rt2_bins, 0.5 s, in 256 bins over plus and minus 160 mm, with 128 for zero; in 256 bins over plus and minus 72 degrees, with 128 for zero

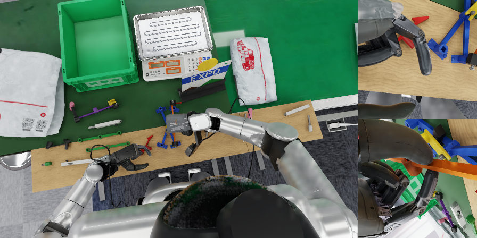R 315 11 62, 34 11 -93, 9 98 15, 7, tips 61 146 92, 65 136 129, 26 100 80, 23 99 84, 8 124 87. L 207 130 96, -42 -84 -34, -88 28 38, 33, tips 41 -130 116, 23 -140 147, -11 -109 87, -17 -111 85, -26 -133 88. Camera 155 10 1008, 22 -3 -98, -13 -99 0

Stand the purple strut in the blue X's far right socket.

0 122 127 143 128 128 128 194 131 124 135 129 132 129 128 128 128 128 128 128 128 128 128 193 202 119 174 112 134 185 128 128 128 128 128 128 128 128 128 128 128 128 128 128 128
